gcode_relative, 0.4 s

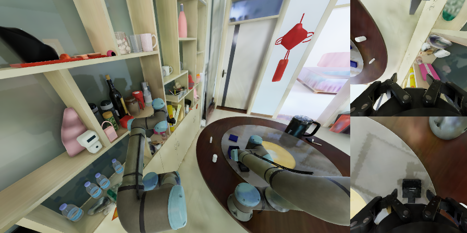R 282 -419 69, 0 0 -100, -11 99 0, 87. L 369 237 422, 48 3 -87, -2 100 2, 88. Camera -338 14 974, 82 17 -55, 16 -98 -8

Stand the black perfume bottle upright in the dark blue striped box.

T1 G91 G1 X0.0 Y0.7 Z-20.4
